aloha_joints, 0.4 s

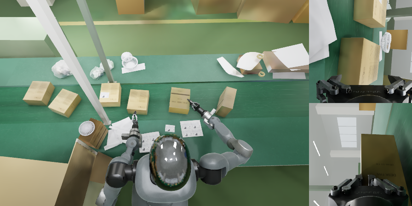R joints -36 39 -32 62 136 -27 -39, 619 -260 109, 76 66 -1, -1 -1 -100, 13. L joints 92 -71 -17 -128 -99 -26 -35, 463 188 138, 90 1 -44, 44 5 90, 102. Camera -96 50 1336, 49 -1 -87, -3 -100 0
[1.606, -1.237, -0.294, -2.234, -1.731, -0.459, -0.612, 1.00, -0.621, 0.687, -0.565, 1.079, 2.366, -0.465, -0.684, 0.12]

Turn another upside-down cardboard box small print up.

[1.606, -1.237, -0.294, -2.234, -1.731, -0.459, -0.612, 1.00, -0.620, 0.686, -0.565, 1.081, 2.370, -0.464, -0.689, 0.00]
